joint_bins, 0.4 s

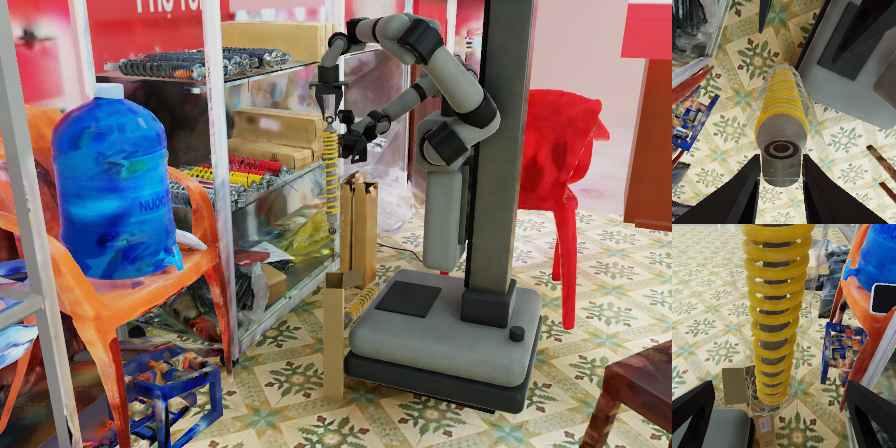R joints -87 69 -98 -124 65 -18 -39, 296 23 616, -2 97 -26, 100 2 0, 83. L joints -139 43 -90 -104 51 70 -84, 295 87 747, -3 1 -100, -92 -39 2, 26. Camera -362 1679 1071, 35 -87 -34, -93 -37 0

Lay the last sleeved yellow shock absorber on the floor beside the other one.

128 127 128 128 128 129 130 235 128 128 128 128 128 128 129 0
